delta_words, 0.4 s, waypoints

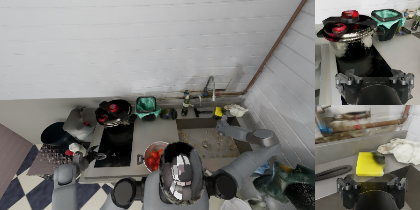R 581 1090 798, 32 53 78, 93 -1 -37, 93. L -411 925 411, 29 59 75, 94 -1 -35, 102. Camera 1114, -2 75 66, 100 3 0

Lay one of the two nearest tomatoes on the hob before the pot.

R left 22 up 59 near 57 tipaway 0 open 1
